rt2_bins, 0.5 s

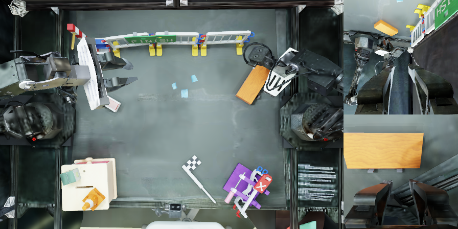R 141 -335 63, -4 -9 -99, 84 -54 1, 27. L 119 104 307, 14 -70 -70, 96 27 -7, 19. Camera 8 -8 853, 2 3 -100, 0 -100 -3

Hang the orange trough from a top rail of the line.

0 124 122 93 126 130 129 143 128 128 128 128 128 128 174
